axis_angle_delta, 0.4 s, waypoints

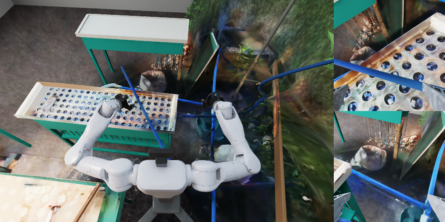R 557 -308 236, 78 19 -60, 25 -97 2, 82. L 552 255 220, 70 -32 -64, -59 -75 -28, 80. Camera -173 -39 1279, 52 2 -86, 1 -100 -2

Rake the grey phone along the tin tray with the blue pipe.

left position: -0.6 -3.4 -2.9; rotation: 0.64 -0.02 -0.77 25.6; gripper: 7.5
